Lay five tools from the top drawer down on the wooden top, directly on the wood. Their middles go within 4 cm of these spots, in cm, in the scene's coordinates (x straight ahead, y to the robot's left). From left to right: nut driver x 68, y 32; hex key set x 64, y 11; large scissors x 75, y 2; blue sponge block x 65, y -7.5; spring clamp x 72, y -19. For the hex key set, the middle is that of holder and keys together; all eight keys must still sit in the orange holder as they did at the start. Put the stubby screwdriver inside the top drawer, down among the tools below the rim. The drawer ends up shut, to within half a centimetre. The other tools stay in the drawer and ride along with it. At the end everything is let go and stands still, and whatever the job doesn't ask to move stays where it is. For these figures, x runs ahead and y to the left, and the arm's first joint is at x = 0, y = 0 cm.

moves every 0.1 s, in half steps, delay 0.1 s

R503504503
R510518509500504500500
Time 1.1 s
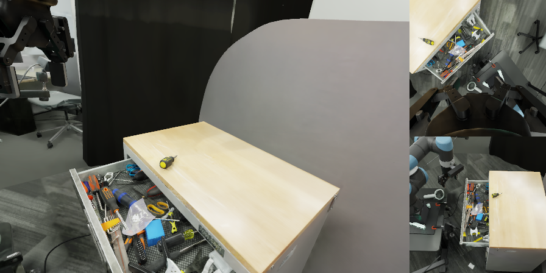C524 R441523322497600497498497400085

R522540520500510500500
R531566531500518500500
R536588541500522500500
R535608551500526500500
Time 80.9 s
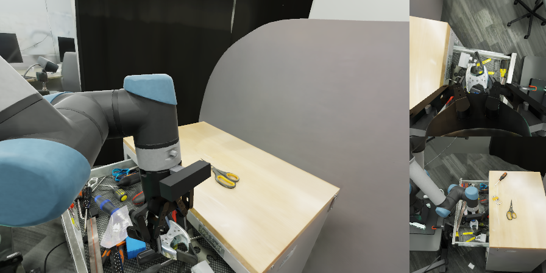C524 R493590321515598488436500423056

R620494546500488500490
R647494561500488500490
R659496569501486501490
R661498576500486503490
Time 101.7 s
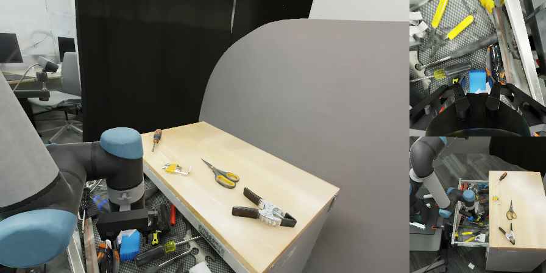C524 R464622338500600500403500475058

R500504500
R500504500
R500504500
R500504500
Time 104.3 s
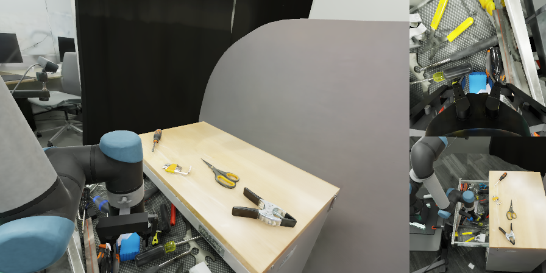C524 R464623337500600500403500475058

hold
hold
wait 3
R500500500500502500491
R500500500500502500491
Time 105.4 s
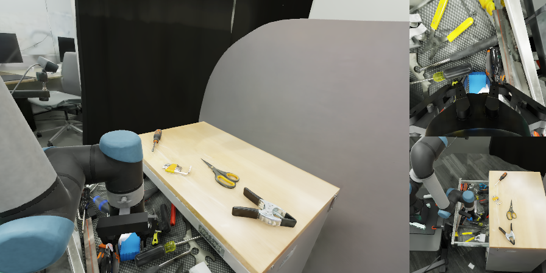C524 R464623337500600500403500475049

hold
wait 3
R500500500500500500460
R500500500500500500460
R500500500500500500460
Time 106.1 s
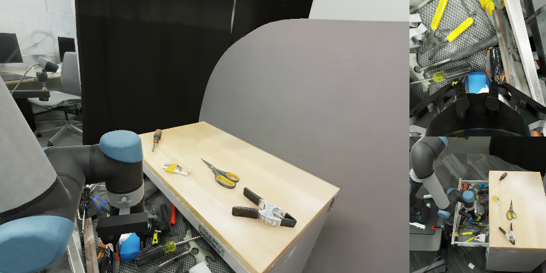C524 R464623337500600500403500475033

R500500500500500500467
R497502500499500501481
R497502500499500501494
R497502500
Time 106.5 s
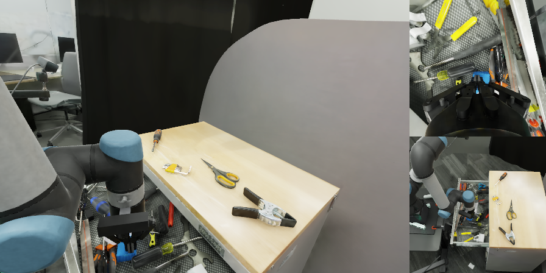C524 R465623337500600500403500475001

R497502500
hold
hold
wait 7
R497484500500488500524
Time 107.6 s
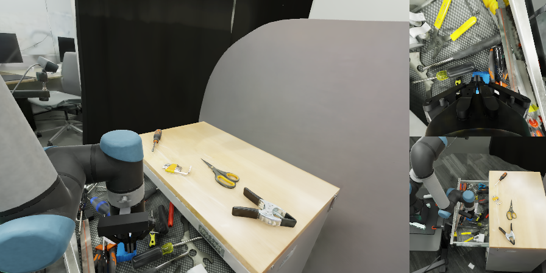C524 R464623337500600500403500475001

R497466500500476500524
R494460500500462500540
R497466500501458499540
R497480500501470499538
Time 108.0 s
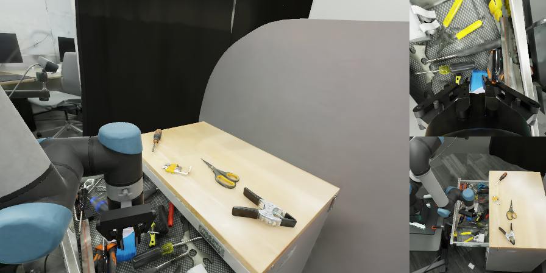C524 R463618337499600500410499457037

R500486500501484499527
R501494501500496500515
R503496500
R504496501
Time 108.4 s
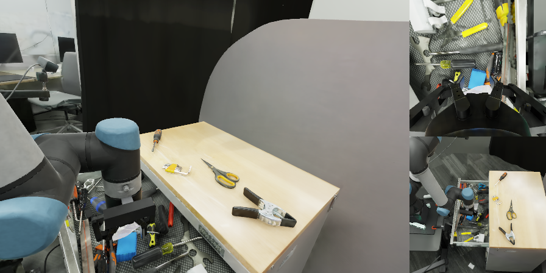C524 R463616337499600500413499451064

R504496501
R504496501
R503498500
R503498500
hold
R501504501500494500500
R499508501500488500500
R497512503501484499500
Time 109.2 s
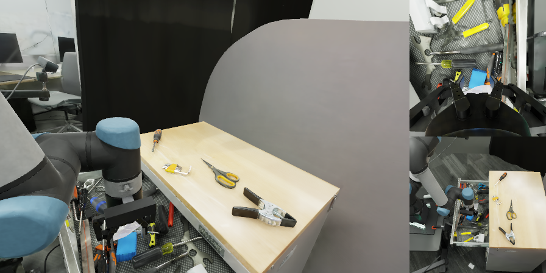C524 R463616337500600500414500448064

R494512503501486499500
R494512503500488500500
R494512503499488501500
R494510503499492501500
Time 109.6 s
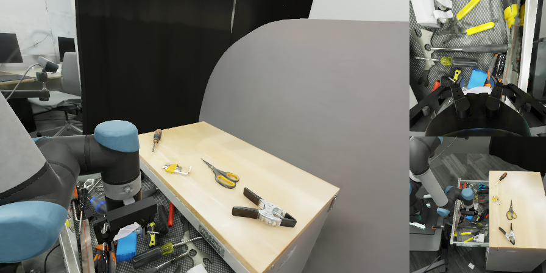C524 R463618337500600500419500442064

R496510502
R496508502
R497510500
R497510500
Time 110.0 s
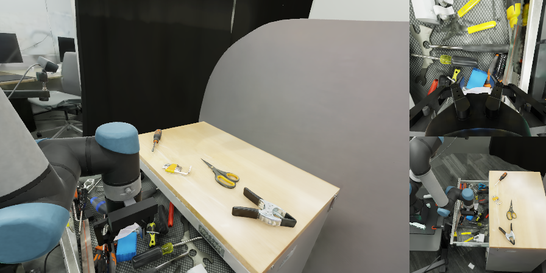C524 R463619338500600500420500440064

R497510500
R497508500
R497508500
R497508500
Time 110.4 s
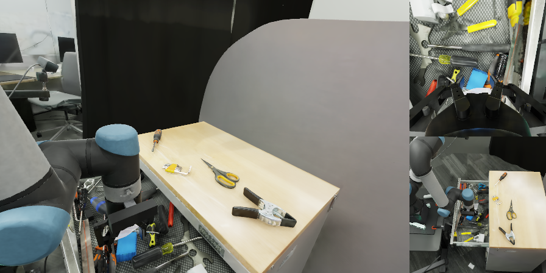C524 R462620338500600500420500440064

R497510500
R497510500
R497510500
R497508500
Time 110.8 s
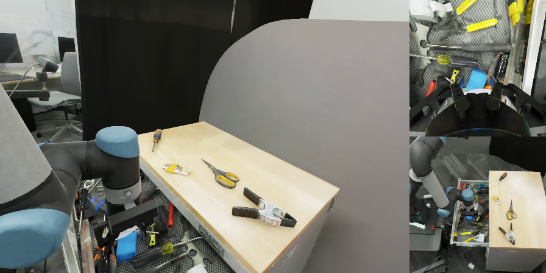C524 R462621338500600500420500440064

R499508501
R499506501
R499504501
R497502500
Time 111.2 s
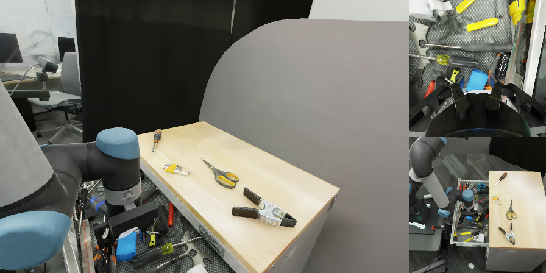C524 R462622338500600500420500440064

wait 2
R499504499
R499504499
R500506500
R500504500
R500504500
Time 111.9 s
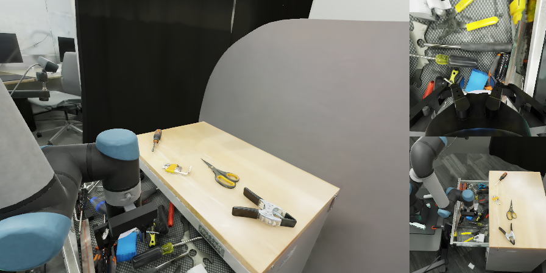C524 R462623338500600500420500440064

R500502500
R500504500
R500504500
R500504500
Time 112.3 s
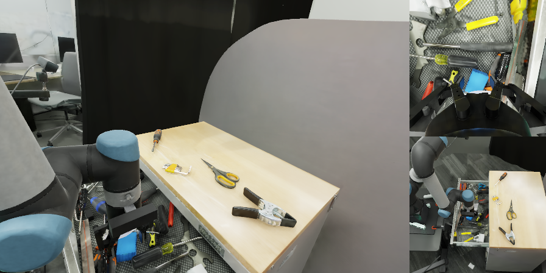C524 R462623338500600500420500440064

R500504500
R500504500
R500504500
hold
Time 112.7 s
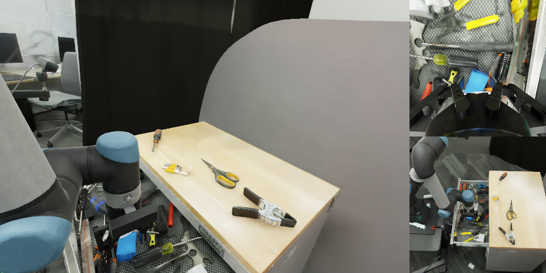C524 R462624338500600500420500440064

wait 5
R500500500
R499500499500498500500
R500500500
R501500501
R504500504
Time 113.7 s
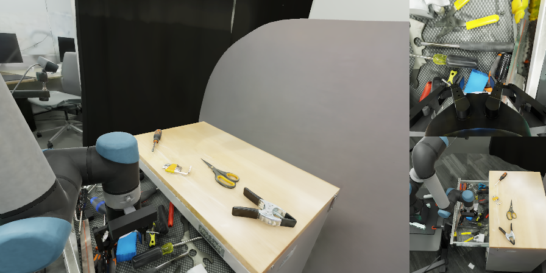C524 R462624338500600500420500440064

R504500504
R504498504500500500495
R503498503500500500495
hold
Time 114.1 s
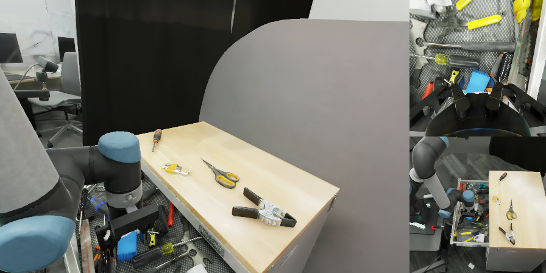C524 R463624338500600500420500440059

R503498503
R504498504
R504498504
R503498503
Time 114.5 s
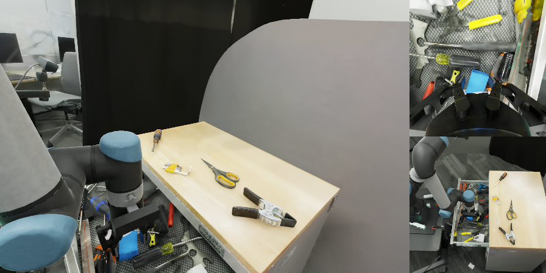C524 R463624339500600500420500440059

R503498503
R503498503
R504498504500500500495
R503500503500500500495
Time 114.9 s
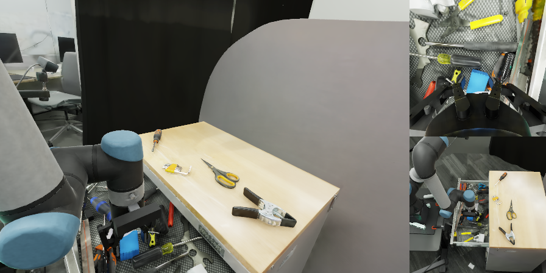C524 R464624339500600500420500440058

R504500501500500500495
R504500501
R506498503
R503498503
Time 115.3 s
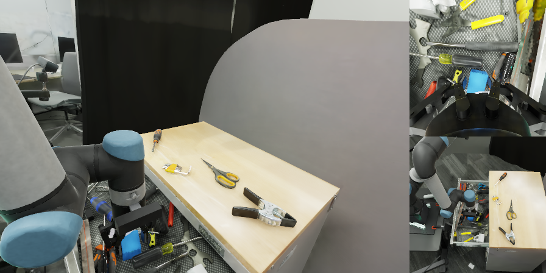C524 R465624340500600500420500440053

hold
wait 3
R500502500
hold
R500504500
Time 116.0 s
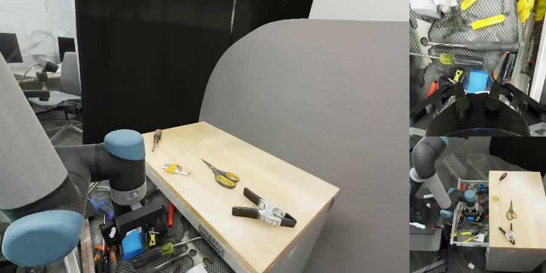C524 R465624340500600500420500440053

R500504500
R500506500
R500506500
R500506500
R500506500
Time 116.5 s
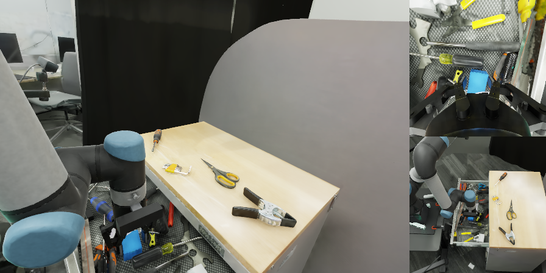C524 R465624340500600500420500440053

R500506500
R500504500
hold
hold
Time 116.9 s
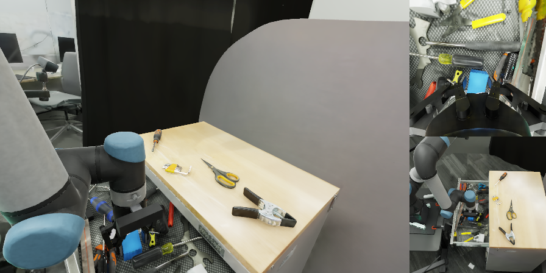C524 R465625340500600500420500440053

R500502500500500500460
R500502500500500500460
R500500500500500500460
R500500500500500500462
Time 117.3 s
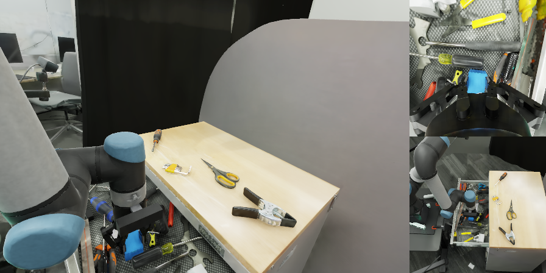C524 R465625340500600500420500440037

R500500500500500500463
R500500500500500500463
R500500500500500500463
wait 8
R500494500488500489490
R500486500475500480490
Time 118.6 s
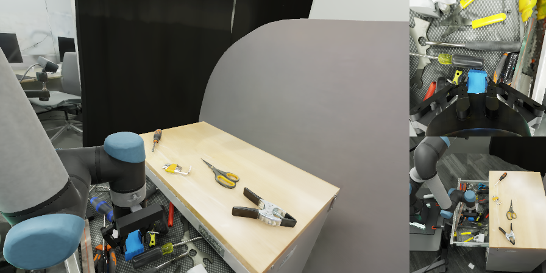C524 R465625340501600499420500440036

R500482500465500473490
R500480500465500473490
R500480500465500473490
R500480500465500473490
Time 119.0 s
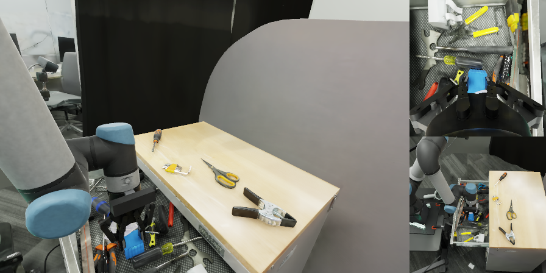C524 R465622340518596477420500439036

R511472485477500484490
R521464471490500493490
R521464471
R512470484
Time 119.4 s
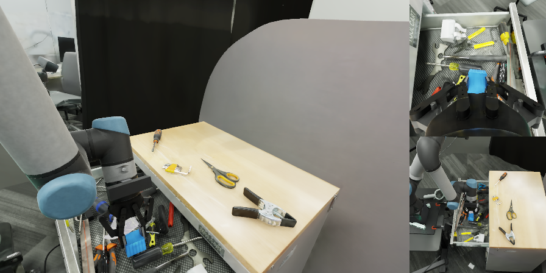C524 R467616336524591467420500439036

R503460494
R501444496
R506444500
R511456502
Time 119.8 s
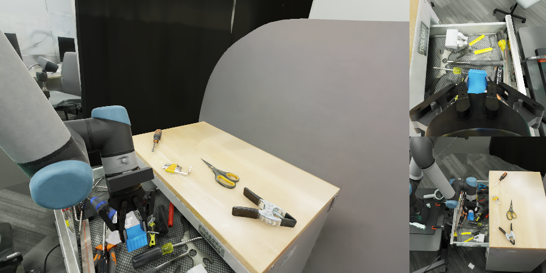C524 R468608336524591467420500439036

R535438512
R556410521
R572388528
R574388529
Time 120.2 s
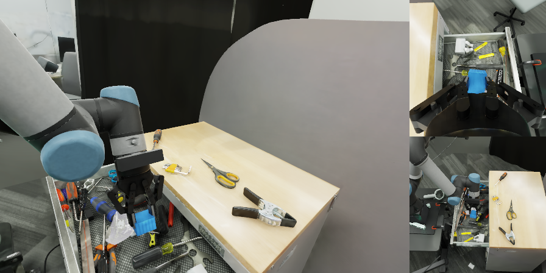C524 R476595340524591467420499439036

R555414520
R539440514
R516474503
R509486502
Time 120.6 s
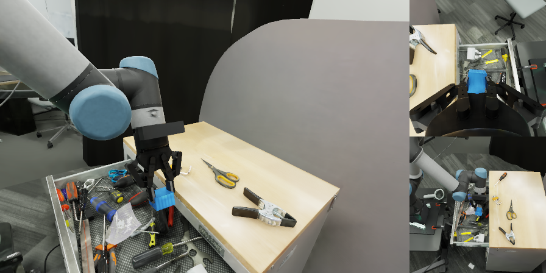C524 R484583343524591467420499439036

R501498499
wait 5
R515504508504500504490
R550514529515502513490
R599528555527504524490
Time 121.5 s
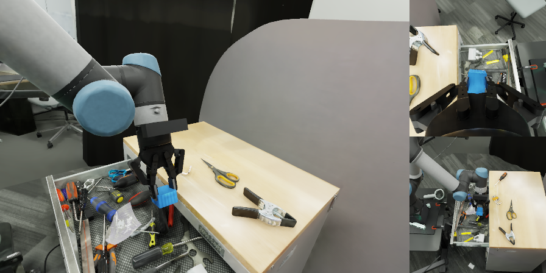C524 R486583344522593470420499440035

R637536570538504532490
R649536568544504532490
R636528553541504526490
R595518532528504517490
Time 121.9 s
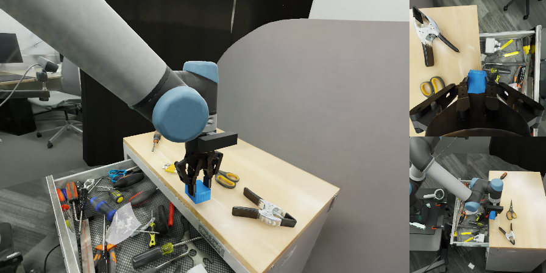C524 R511588356504600494419500442035

R546510515512502508490
R511506502
R500506500
R499506501
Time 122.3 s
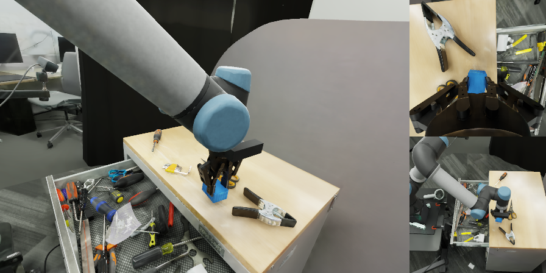C524 R517589358500600500418500442035

R499506501
R499504501
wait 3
R500504500
R500506500
R500508500
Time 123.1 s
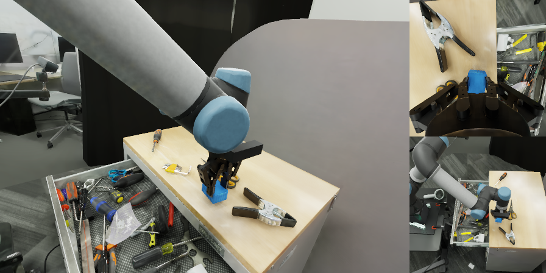C524 R517590358500600500418500442035

R500508500
R499508499
R499508499
R497508500
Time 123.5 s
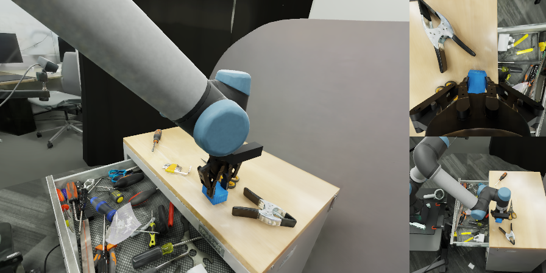C524 R517591358500600500418500442035

R499508499
R499508499
R499508499
R499508499
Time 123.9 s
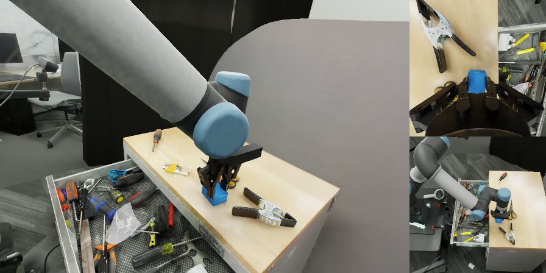C524 R517592358500600500418500442035

R497508497
R497508497
R497508497
R499506499
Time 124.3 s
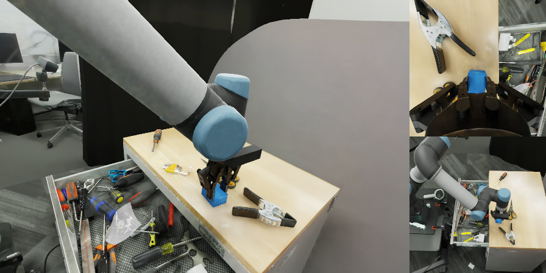C524 R517593358500600500418500442035

R499504499
hold
hold
hold
R499502499500500500523
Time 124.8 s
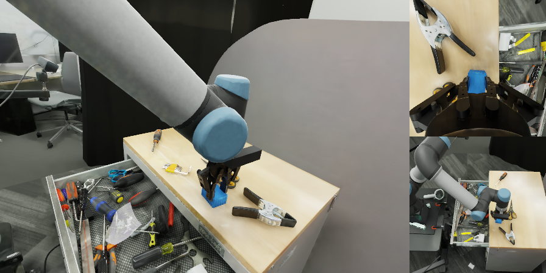C524 R517593358500600500418500442035

R499502499500500500523
R499500499500500500523
R500500500500500500516
R500500500500500500505
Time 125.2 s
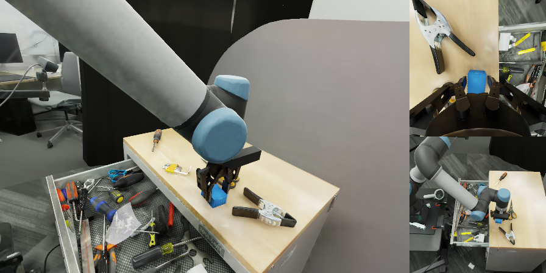C524 R517593358500600500418500442058

hold
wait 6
R499472499
R497446497
R487438488500500500465
